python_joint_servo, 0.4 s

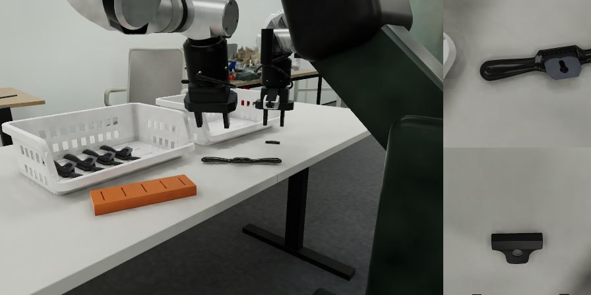R joints -75 -63 109 -111 -46 45 -118, 219 -234 63, 0 0 -100, 88 48 0, 39. L joints -21 50 -58 -134 16 70 72, 164 90 127, 20 -32 -93, -84 -54 1, 52. Camera -387 640 307, 66 -69 -30, -73 -69 0
right.servo_j([-1.311, -1.104, 1.905, -1.943, -0.808, 0.793, -2.052])
right.gripper.move(0.039)
left.servo_j([-0.366, 0.869, -1.004, -2.345, 0.280, 1.217, 1.262])
left.gripper.move(0.052)

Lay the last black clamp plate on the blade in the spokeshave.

right.servo_j([-1.234, -0.994, 1.922, -1.760, -0.775, 0.711, -2.055])
right.gripper.move(0.040)
